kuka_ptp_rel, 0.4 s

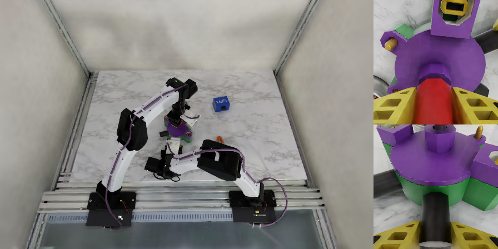R joints 76 124 70 -21 63 74, 251 37 25, 89 -14 -43, -15 -99 0, 26. L joints -38 135 128 -85 1 84, 346 17 89, -4 1 -100, -83 56 3, 30. Camera -171 -4 943, 51 -2 -86, -1 -100 1

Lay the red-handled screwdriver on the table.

R: GRIP(0.0)
L: PTP_REL {A1 -0.14, A2 -3.19, A3 1.96, A4 -2.05, A5 -0.15, A6 -0.60}
L: GRIP(0.0)
